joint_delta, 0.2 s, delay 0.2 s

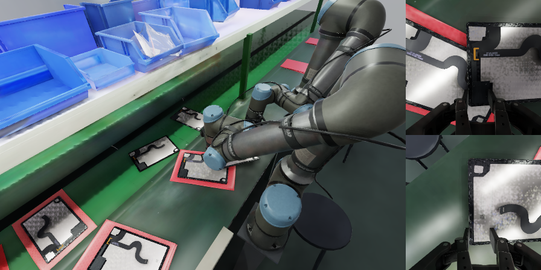R joints -24 -86 -142 -38 88 -78, 275 -44 41, 6 7 -100, 60 80 9, 39. L joints -86 -83 -142 -50 87 41, 312 178 42, -7 -9 -99, -60 -79 11, 39. Camera 18 680 790, 43 -58 -69, -80 -60 0

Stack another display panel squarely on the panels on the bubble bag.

R574397616476482804499 L578397598490525807499
